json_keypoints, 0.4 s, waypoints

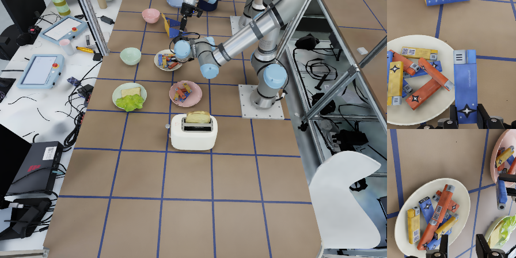R 512 4 171, 26 61 -75, -6 78 62, 33. L 489 166 114, 1 -62 -79, -99 -10 7, 25. Camera 456 1138 999, -4 -49 -87, -100 -1 5
{"right": {"points": [480.0, -69.7, 260.8, 513.3, -17.0, 154.8, 510.1, 24.6, 187.9]}, "left": {"points": [487.8, 240.5, 208.4, 466.4, 163.9, 115.8, 510.8, 168.4, 112.6]}}

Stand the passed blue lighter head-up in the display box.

{"right": {"points": [474.0, -50.8, 260.3, 506.4, 6.7, 156.5, 504.3, 46.8, 191.9]}, "left": {"points": [494.2, 229.0, 206.4, 484.8, 149.1, 116.7, 504.8, 150.3, 115.9]}}
